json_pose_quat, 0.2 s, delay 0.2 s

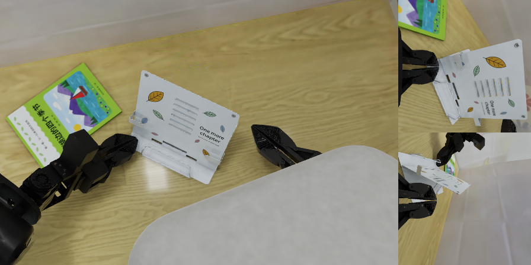R 304 -91 111, 77 62 -17, 63 -78 0, 0. L 331 166 13, 44 -62 -65, -82 -57 0, 0. Camera 147 41 885, 21 -3 -98, -12 -99 0
{"right": {"position": [0.304, -0.091, 0.111], "rotation": [0.214, -0.720, -0.255, -0.608], "gripper": 0.000}, "left": {"position": [0.331, 0.166, 0.013], "rotation": [0.192, 0.806, -0.420, 0.370], "gripper": 0.000}}

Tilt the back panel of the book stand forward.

{"right": {"position": [0.323, -0.049, 0.120], "rotation": [0.216, -0.717, -0.254, -0.612]}, "left": {"position": [0.326, 0.169, 0.008], "rotation": [0.190, 0.810, -0.420, 0.362]}}
